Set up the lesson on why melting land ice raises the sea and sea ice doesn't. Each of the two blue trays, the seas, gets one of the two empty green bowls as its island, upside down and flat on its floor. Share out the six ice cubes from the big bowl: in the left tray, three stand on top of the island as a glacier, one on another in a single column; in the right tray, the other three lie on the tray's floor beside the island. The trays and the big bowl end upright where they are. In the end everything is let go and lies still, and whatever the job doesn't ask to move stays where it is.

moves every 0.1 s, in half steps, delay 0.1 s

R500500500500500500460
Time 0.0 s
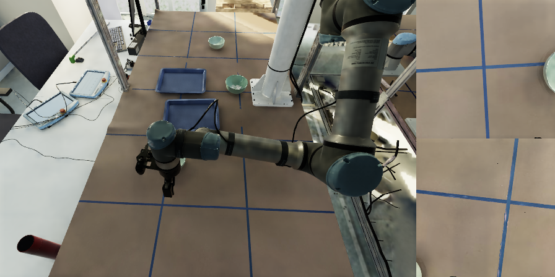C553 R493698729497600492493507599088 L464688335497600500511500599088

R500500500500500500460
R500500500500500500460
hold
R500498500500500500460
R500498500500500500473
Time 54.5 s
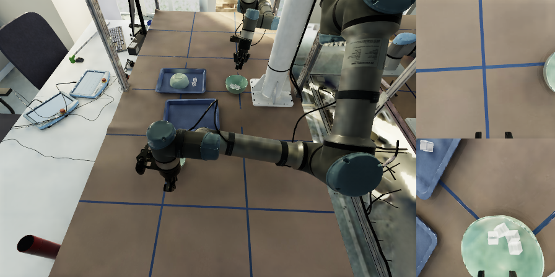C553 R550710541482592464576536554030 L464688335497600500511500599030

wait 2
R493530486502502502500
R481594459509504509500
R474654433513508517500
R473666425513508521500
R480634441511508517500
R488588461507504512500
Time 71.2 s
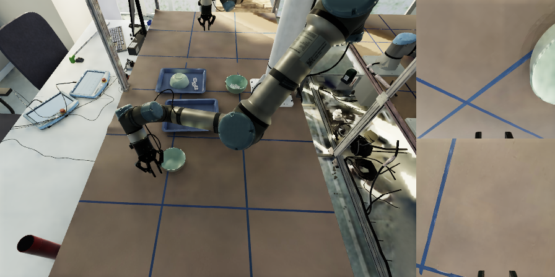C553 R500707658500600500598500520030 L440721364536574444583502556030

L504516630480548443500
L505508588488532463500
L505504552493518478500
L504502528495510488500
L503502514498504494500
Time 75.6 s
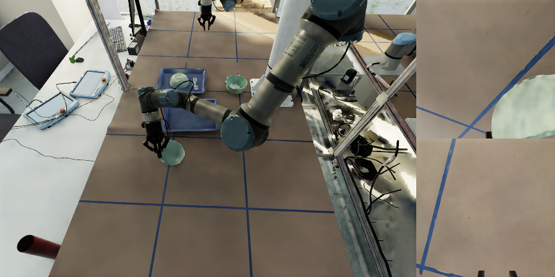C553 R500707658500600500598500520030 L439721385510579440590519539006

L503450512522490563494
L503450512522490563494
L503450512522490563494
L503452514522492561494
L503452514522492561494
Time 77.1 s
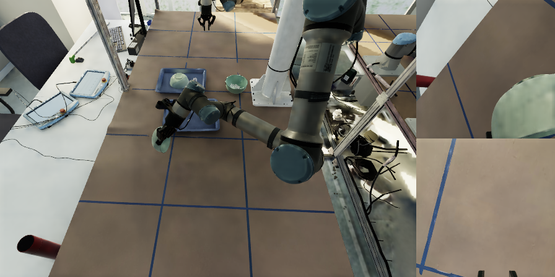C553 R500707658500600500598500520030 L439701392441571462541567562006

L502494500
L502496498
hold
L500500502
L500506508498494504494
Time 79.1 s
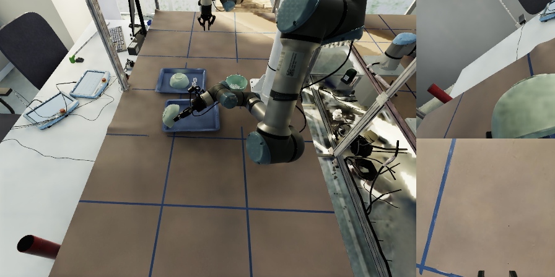C553 R500707658500600500598500520030 L455712439414529457484565574006

L572504634518520531494
L554504601513516521494
L536502566509510513494
L520502539504506508494
L511502519
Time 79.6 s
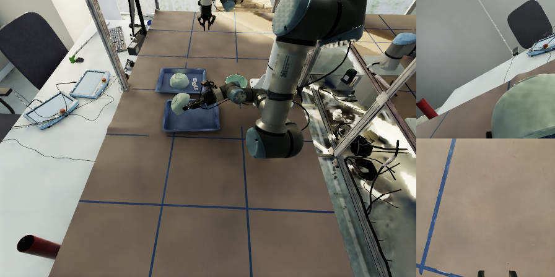C553 R500707658500600500598500520030 L465712457407518467482555581006

L505502510
L502502504
hold
L500514500
L500526500
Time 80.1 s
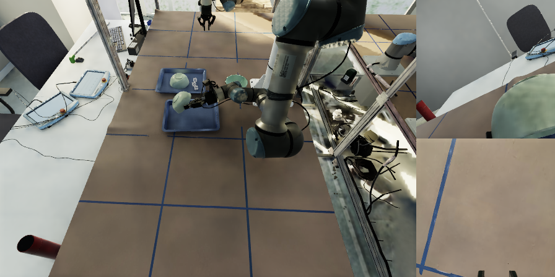C553 R500707658500600500598500520030 L466712459407517468482554582006

L500538500
L498544500
L498542500
L498542500
L500544500
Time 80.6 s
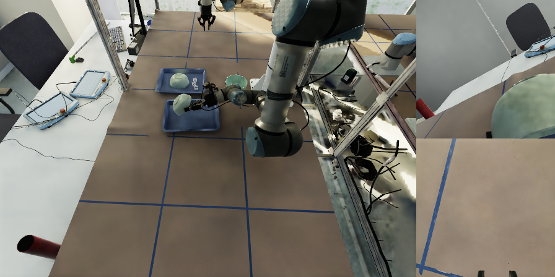C553 R500707658500600500598500520030 L466717459407517468482555582006

L500546500
L500548500
L500542498
L500536500
L500528500
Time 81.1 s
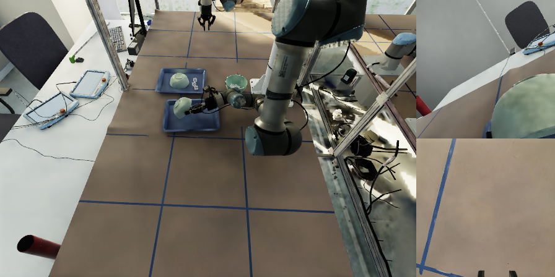C553 R500707658500600500598500520030 L466724459407517468482555582006

L500520500
L500514500
L498508498500500500530
L498506498500500500530
L498504500500500500530
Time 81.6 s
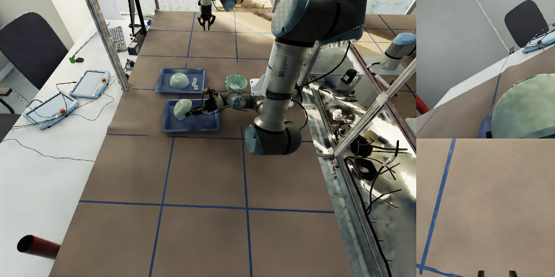C553 R500707658500600500598500520030 L466727459407517468482555582006

L500502500500500500530
L508510500512496493523
L518518497521492489508
L522522497525490486500
L528526496533488484500
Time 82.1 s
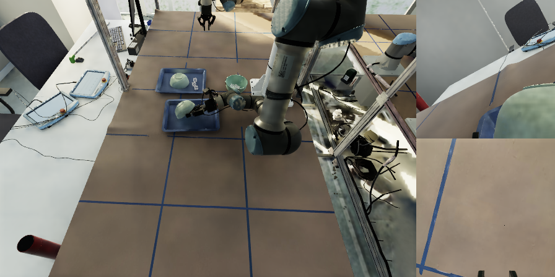C553 R500707658500600500598500520030 L466728459407518468482553583036

L532530496535486482500
L532528498535486482500
L534530498537486482500
L534532498539486480500
L532530498535486482500
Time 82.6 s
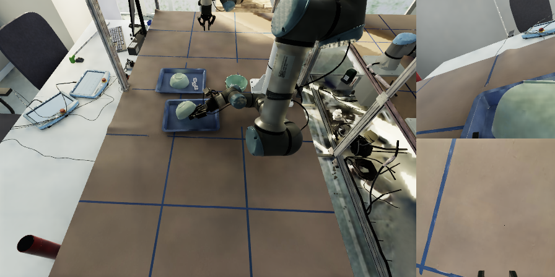C553 R500707658500600500598500520030 L471732459412533466480539590036

L534530498537486482500
L534530498537486482500
L530528498535486482500
L532528498537486482500
L532530498539486480500
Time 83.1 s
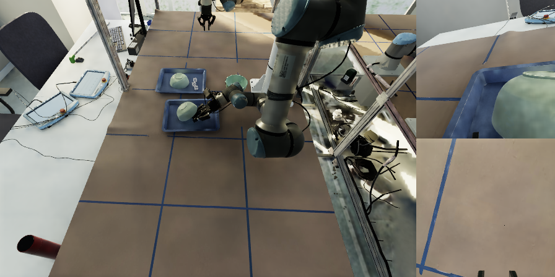C553 R500707658500600500598500520030 L476737459418548467476524594036

L530528496535486482500
L530528496537486482500
L532530498539486482500
L528526498535486482500
L534520498527490486500
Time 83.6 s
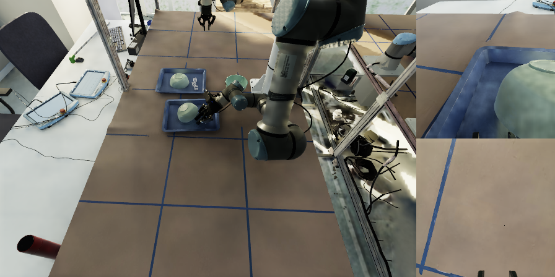C553 R500707658500600500598500520030 L481742458426561472471508595036

L538512498517492491500
L540504496510496495500
L542494499506498498500
L542484503
L539476508
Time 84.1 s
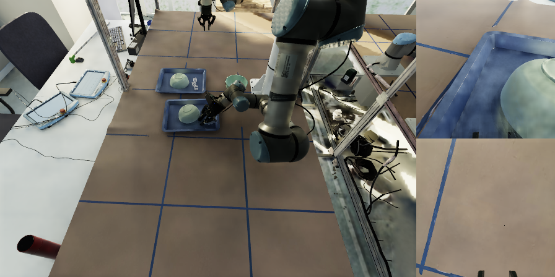C553 R500707658500600500598500520030 L486744458430567475467501595036

L537470510
L527464508500500500494
L518458505500500500494
L510454501500500500494
L506452500
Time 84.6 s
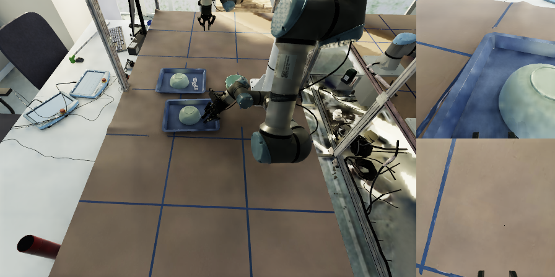C553 R500707658500600500598500520030 L491739459430567476467500595034

L502450500
L500450500
L500448498
L498448498
L498460498
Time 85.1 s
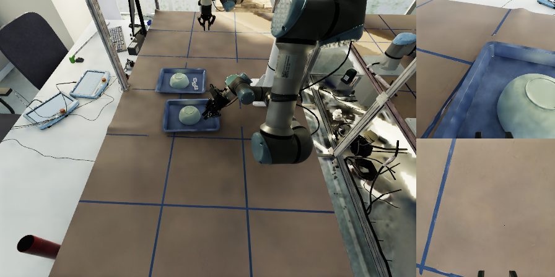C553 R500707658500600500598500520030 L492732460430567476467500595030

L498472498
L498484498
L498490496
L498496496
hold
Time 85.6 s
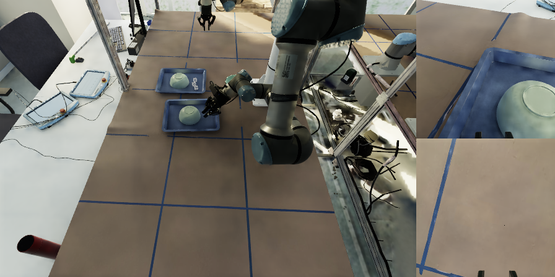C553 R500707658500600500598500520030 L492728460430567476467500595030

hold
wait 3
L505504510498502494500
L516508533491506483500
L536510566482514463500
L558506603474522443500
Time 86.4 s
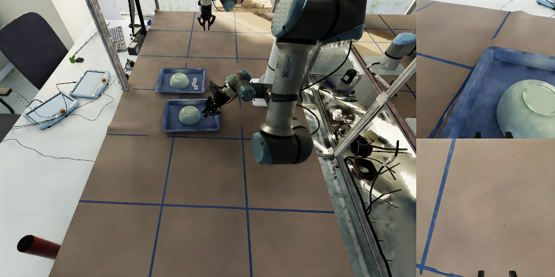C553 R500707658500600500598500520030 L492728460431568476468502595030

L585494637469532424500
L606476660469540412500
L623452671472546406500
L626432667478548407500
L619422647485544417500
